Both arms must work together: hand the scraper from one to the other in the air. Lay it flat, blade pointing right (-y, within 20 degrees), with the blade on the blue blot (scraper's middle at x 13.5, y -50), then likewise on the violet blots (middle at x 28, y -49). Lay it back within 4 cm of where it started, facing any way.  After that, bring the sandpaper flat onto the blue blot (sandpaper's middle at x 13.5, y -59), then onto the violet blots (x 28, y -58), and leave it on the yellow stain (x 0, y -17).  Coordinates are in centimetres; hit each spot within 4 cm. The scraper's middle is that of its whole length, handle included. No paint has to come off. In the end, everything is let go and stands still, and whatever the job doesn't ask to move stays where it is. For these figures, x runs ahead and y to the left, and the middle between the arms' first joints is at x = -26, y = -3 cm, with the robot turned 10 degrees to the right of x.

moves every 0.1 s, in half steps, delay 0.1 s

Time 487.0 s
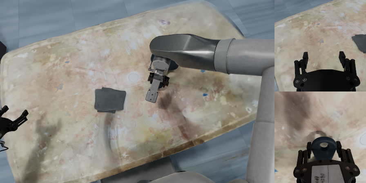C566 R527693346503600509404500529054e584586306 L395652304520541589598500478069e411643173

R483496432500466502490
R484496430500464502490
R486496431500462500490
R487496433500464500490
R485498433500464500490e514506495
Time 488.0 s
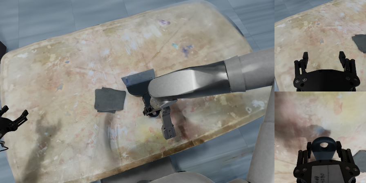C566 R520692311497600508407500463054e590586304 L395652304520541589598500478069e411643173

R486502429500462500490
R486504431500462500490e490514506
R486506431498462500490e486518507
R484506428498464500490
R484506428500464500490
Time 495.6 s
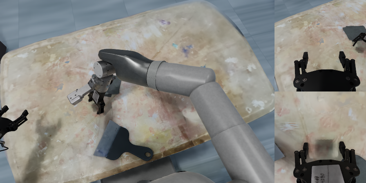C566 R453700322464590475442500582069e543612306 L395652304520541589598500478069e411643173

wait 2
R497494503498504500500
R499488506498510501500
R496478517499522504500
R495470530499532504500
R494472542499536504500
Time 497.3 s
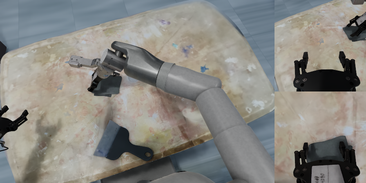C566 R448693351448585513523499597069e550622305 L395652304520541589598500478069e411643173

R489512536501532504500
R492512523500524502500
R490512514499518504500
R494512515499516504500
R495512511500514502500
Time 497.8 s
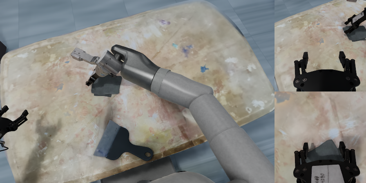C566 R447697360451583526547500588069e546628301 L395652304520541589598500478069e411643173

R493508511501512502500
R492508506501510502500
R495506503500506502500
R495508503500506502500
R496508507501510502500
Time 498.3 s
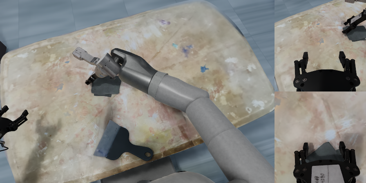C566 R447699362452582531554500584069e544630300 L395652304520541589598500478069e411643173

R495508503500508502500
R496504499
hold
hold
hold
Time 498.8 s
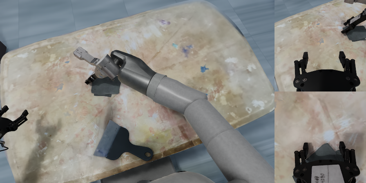C566 R446700363453582533557501582069e542631299 L395652304520541589598500478069e411643173

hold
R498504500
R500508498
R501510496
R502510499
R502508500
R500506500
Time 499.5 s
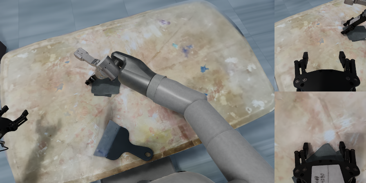C566 R446701363453582533558501582069e542632298 L395652304520541589598500478069e411643173

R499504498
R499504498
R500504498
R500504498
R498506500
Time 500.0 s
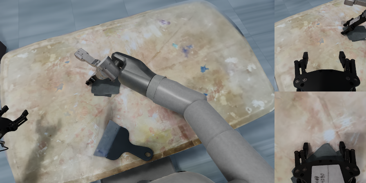C566 R447702363453582533558501582069e542632298 L395652304520541589598500478069e411643173

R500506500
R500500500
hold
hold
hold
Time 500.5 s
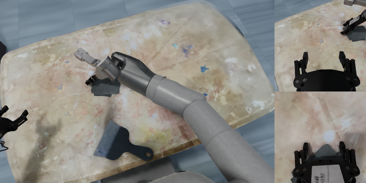C566 R446702363453582533558501582069e543632298 L395652304520541589598500478069e411643173

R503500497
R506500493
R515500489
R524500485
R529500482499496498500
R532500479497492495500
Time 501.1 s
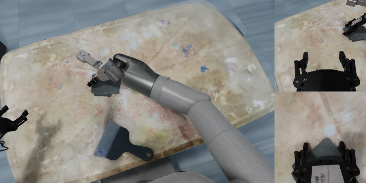C566 R449702361453582532557500582069e547633299 L395652304520541589598500478069e411643173

R541500477497486495500
R547502474496482493500
R561502478496482491500
R565500477497482489500
R569500480497482489500
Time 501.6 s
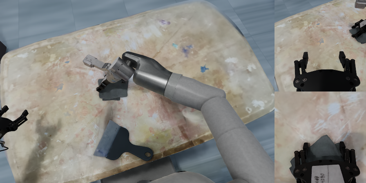C566 R462702353455587521543501590069e561632302 L395652304520541589598500478069e411643173

R569500480497480489500
R572500484498482489500
R573500487498482489500
R573500489498482489500e549456512
R572500491500484490500e547456509
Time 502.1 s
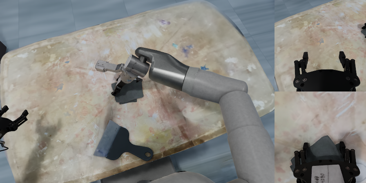C566 R478703348459591511528501596069e573625305 L395652304520541589598500478069e411643173

R574500493500484492500
R573500495499484494500
R574500499500486492500
R572500499500486492500
R572500499501486494500
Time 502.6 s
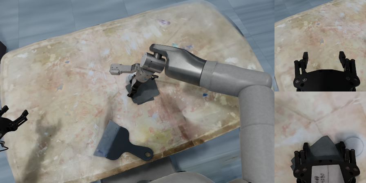C566 R498703346465594504513501599069e585616305 L395652304520541589598500478069e411643173

R574500501501488494500
R573500503499488494500
R573500505499486494500
R574500508501488494500
R572500509501488496500
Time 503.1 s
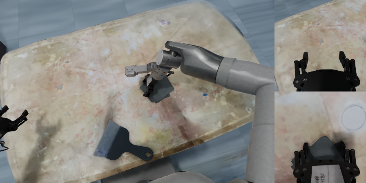C566 R516703346470595500500500600069e595610303 L395652304520541589598500478069e411643173

R569500511501488496500
R573500513501490496500e533498483
R572500515501490496500e531500483
R569500514499490498500
R568500516500488498500
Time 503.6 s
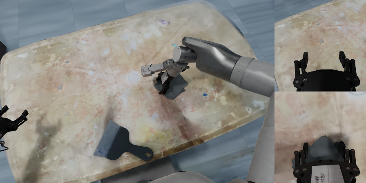C566 R532703349472596497490500599069e602608300 L395652304520541589598500478069e411643173

R571500519501490496500
R571500521501490496500
R569500523501490496500
R571500523501490496500
R568500525501488496500
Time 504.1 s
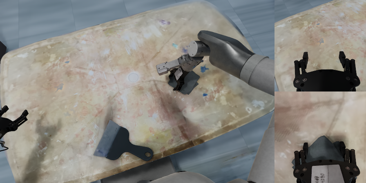C566 R551703354476597494477500597069e606606297 L395652304520541589598500478069e411643173

R568500527501490496500
R567500529502490499500e503508497
R565500528502488499500e500508500
R563502528501490496500
R537502517501494496500
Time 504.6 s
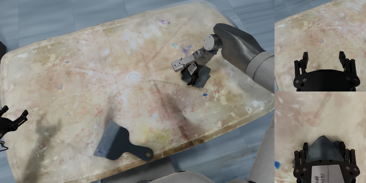C566 R566703360478597493467500595069e606606297 L395652304520541589598500478069e411643173

R530502513500494498500
R534502514500490500500
R528502513
R515502508
R511500505500496498500
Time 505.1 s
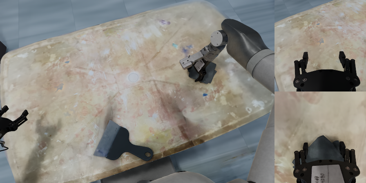C566 R574703364480598492463500593069e604607298 L395652304520541589598500478069e411643173

R502492500
R489484495
R487472495e504474499
R491464496e507470498
R498474501
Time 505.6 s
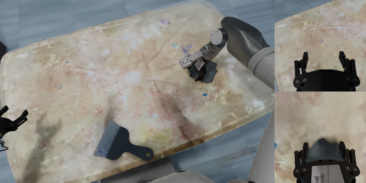C566 R573698364481598492461500592069e604604298 L395652304520541589598500478069e411643173

R498490501
hold
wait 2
R500498498497506503500
R500494498496512507500
R507488498497522512500
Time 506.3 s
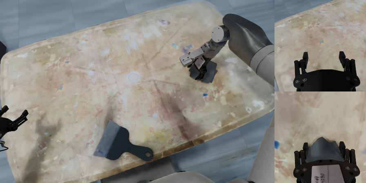C566 R573697364478597492465500594069e606603297 L395652304520541589598500478069e411643173

R511486497496528517500
R515488496495532519500
R518490494495534519500
R518492492497532520500
R519494490499532520500
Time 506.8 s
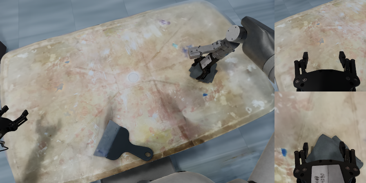C566 R575693363461592496490500599069e612603292 L395652304520541589598500478069e411643173

R521496491501534521500
R523498491501534521500
R521498489502532519500
R521500489504532519500
R521500489506532520500
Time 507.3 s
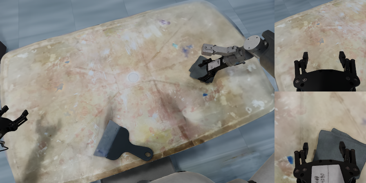C566 R579692361445583512521500598069e622604281 L395652304520541589598500478069e411643173

R524504487506534520500
R520502486506532518500
R520504486508532518500
R519504488510532519500
R523510483508532516500
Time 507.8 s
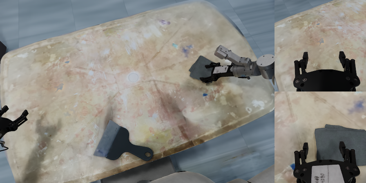C566 R585691360438568538553500585069e630602268 L395652304520541589598500478069e411643173

R520508484511532515500
R520510484511532515500
R518510484511532515500
R518512484513532513500
R516514483513530513500
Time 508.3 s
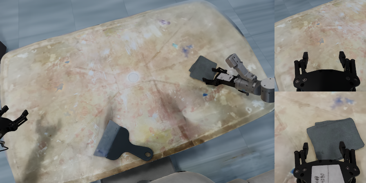C566 R590692358445553565576499565069e633601261 L395652304520541589598500478069e411643173

R516518483514530512500
R513524487514530510500
R505530487512526509500
R496536491507514506500
R493540494501506502500
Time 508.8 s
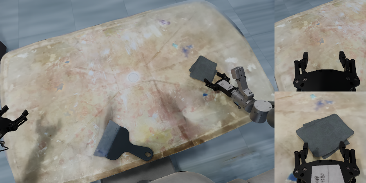C566 R593697356459539582589500545069e632603263 L395652304520541589598500478069e411643173

R494528507
R491518512
R488508524
R485504529
R479500536
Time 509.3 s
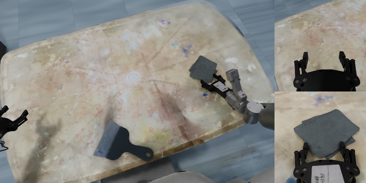C566 R591702359460539583590500544069e630607269 L395652304520541589598500478069e411643173

R476500539
R468500548
R464500555
R459498558e482526522
R461498560e480530522
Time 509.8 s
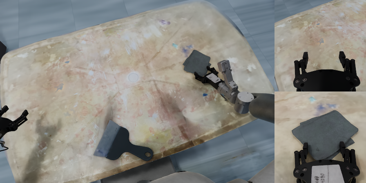C566 R584702371460539583590500544069e626610274 L395652304520541589598500478069e411643173

R463500561
R461500560
R473500535
R476500529
R481500537
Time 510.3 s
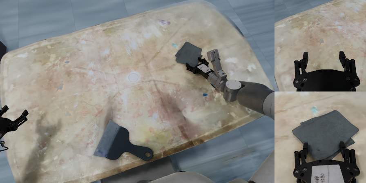C566 R576702385460539583590500543069e620616281 L395652304520541589598500478069e411643173

R478500530
R485498519
R490500514
R495492503
R502484492
